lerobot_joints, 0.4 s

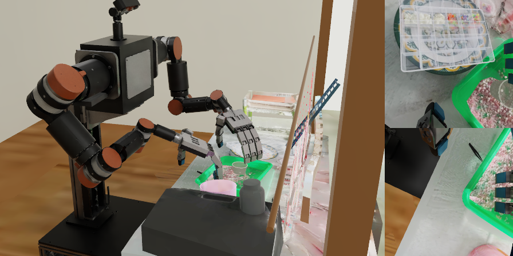R joints 131 -93 1 88 -20 -68 -103, 358 -75 65, -34 -8 -94, -93 17 32, 120, tips -101 -41 148, -150 -183 138, -121 -200 135, -92 -217 133. L joints -95 -90 -89 96 -54 -53 -116, 461 187 69, -12 21 -97, 96 -24 -17, 145, tips -104 36 147, -160 209 124, -127 221 126, -95 235 127. Camera 942 -1679 868, -32 88 -34, 94 34 0
{"right_j1.pos": 131.4, "right_j2.pos": -92.6, "right_j3.pos": 0.6, "right_j4.pos": 88.2, "right_j5.pos": -20.3, "right_j6.pos": -67.7, "right_j7.pos": -102.6, "right_grip.pos": 85, "right_thumb_x.pos": -101.4, "right_thumb_y.pos": -40.7, "right_thumb_z.pos": 147.7, "right_index_x.pos": -150.2, "right_index_y.pos": -182.9, "right_index_z.pos": 137.8, "right_middle_x.pos": -121.2, "right_middle_y.pos": -200.1, "right_middle_z.pos": 135.4, "right_ring_x.pos": -92.4, "right_ring_y.pos": -217.4, "right_ring_z.pos": 133.2, "left_j1.pos": -95.5, "left_j2.pos": -90.5, "left_j3.pos": -89.1, "left_j4.pos": 96.1, "left_j5.pos": -54.2, "left_j6.pos": -53.1, "left_j7.pos": -116.0, "left_grip.pos": 100, "left_thumb_x.pos": -103.7, "left_thumb_y.pos": 35.9, "left_thumb_z.pos": 147.0, "left_index_x.pos": -159.9, "left_index_y.pos": 209.1, "left_index_z.pos": 123.7, "left_middle_x.pos": -126.6, "left_middle_y.pos": 221.1, "left_middle_z.pos": 126.2, "left_ring_x.pos": -95.0, "left_ring_y.pos": 235.1, "left_ring_z.pos": 126.5}

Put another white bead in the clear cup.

{"right_j1.pos": 131.1, "right_j2.pos": -92.4, "right_j3.pos": 0.4, "right_j4.pos": 87.9, "right_j5.pos": -20.6, "right_j6.pos": -67.3, "right_j7.pos": -102.3, "right_grip.pos": 85, "right_thumb_x.pos": -101.3, "right_thumb_y.pos": -40.7, "right_thumb_z.pos": 147.7, "right_index_x.pos": -150.2, "right_index_y.pos": -182.9, "right_index_z.pos": 137.9, "right_middle_x.pos": -121.2, "right_middle_y.pos": -200.0, "right_middle_z.pos": 135.4, "right_ring_x.pos": -92.3, "right_ring_y.pos": -217.3, "right_ring_z.pos": 133.2, "left_j1.pos": -95.5, "left_j2.pos": -90.5, "left_j3.pos": -89.1, "left_j4.pos": 96.1, "left_j5.pos": -54.2, "left_j6.pos": -53.1, "left_j7.pos": -116.0, "left_grip.pos": 100, "left_thumb_x.pos": -104.3, "left_thumb_y.pos": 35.6, "left_thumb_z.pos": 147.1, "left_index_x.pos": -159.6, "left_index_y.pos": 208.6, "left_index_z.pos": 124.1, "left_middle_x.pos": -126.6, "left_middle_y.pos": 221.1, "left_middle_z.pos": 126.1, "left_ring_x.pos": -94.7, "left_ring_y.pos": 234.7, "left_ring_z.pos": 126.7}
